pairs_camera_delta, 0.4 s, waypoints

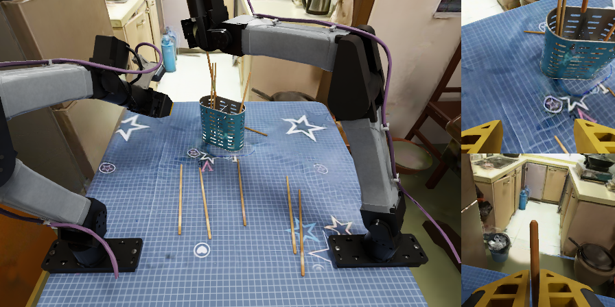R -74 -334 723, -16 -51 84, 97 -22 5, 3. L -189 -127 736, 41 6 91, 88 26 -41, 49. Camera 582, 0 -76 -65

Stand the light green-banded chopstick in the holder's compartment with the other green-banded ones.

R: position x=+18 y=+71 z=+77 rotation rx=-1.5 ry=-6.9 rz=+10.0 grip=-3 | L: position x=+15 y=+12 z=-19 rotation rx=+3.9 ry=+8.2 rz=+21.9 grip=+1
